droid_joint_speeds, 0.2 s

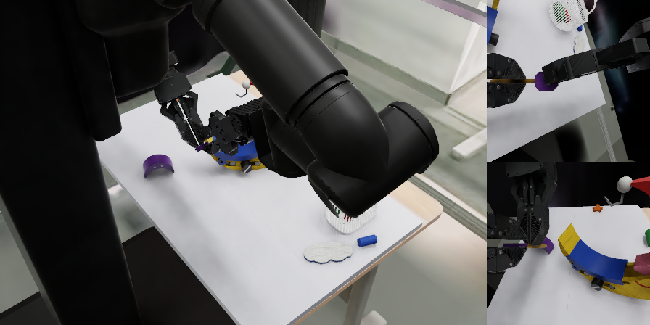R joints -6 -66 64 -133 -109 17 -25, 124 -24 191, 0 70 -71, 0 -71 -70, 11. L joints -32 65 -97 -131 1 20 -13, 129 25 161, 0 -71 -71, -96 18 -19, 7. Camera -320 -720 898, 45 58 -68, 79 -61 0

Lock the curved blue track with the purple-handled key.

[0.00, 0.00, 0.00, 0.00, 0.00, 0.00, 0.00, 1.00, 0.00, 0.00, 0.00, 0.00, 0.00, 0.00, 0.00, 0.77]
